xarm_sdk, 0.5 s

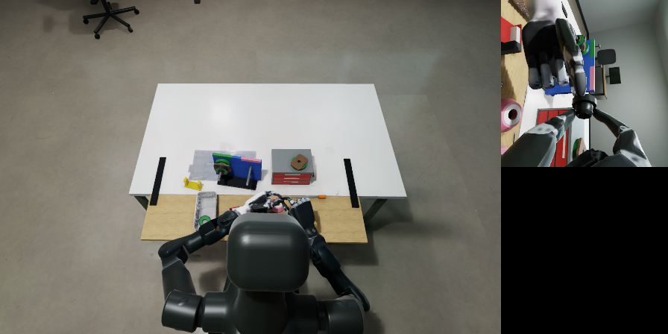R 425 -77 202, 73 65 -20, 26 1 97, 19, tips 8 93 173, 9 133 187, -5 90 119, -23 94 124, -42 95 121. L 429 -58 197, -24 -89 38, 91 -34 -22, 28, tips -14 110 164, -14 163 173, 1 110 113, 22 112 112, 38 116 113. Camera -89 12 1257, 53 4 -85, 4 -100 -1
right.set_servo_cartesian([424.7, -76.8, 201.8, 101.9, -9.4, 129.4])
right.set_gripper_position(179)
right.move_thumb(7.9, 93.4, 172.9)
right.move_index(9.1, 133.5, 186.6)
right.move_middle(-4.5, 90.0, 119.5)
right.move_ring(-23.4, 94.1, 124.4)
right.move_little(-42.0, 95.4, 121.2)
left.set_servo_cartesian([429.3, -58.3, 197.1, -30.3, 63.6, -138.2])
left.set_gripper_position(258)
left.move_thumb(-13.8, 109.5, 164.5)
left.move_index(-13.7, 163.1, 172.8)
left.move_middle(1.0, 109.8, 112.6)
left.move_ring(21.6, 111.8, 112.4)
left.move_little(37.8, 115.5, 112.8)

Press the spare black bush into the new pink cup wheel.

right.set_servo_cartesian([423.1, -75.0, 202.4, 102.0, -9.3, 129.8])
right.set_gripper_position(0)
right.move_thumb(8.0, 93.2, 173.0)
right.move_little(-41.9, 95.4, 121.0)
left.set_servo_cartesian([429.4, -58.7, 197.2, -30.3, 63.9, -138.3])
left.set_gripper_position(293)
left.move_little(37.8, 115.5, 112.7)
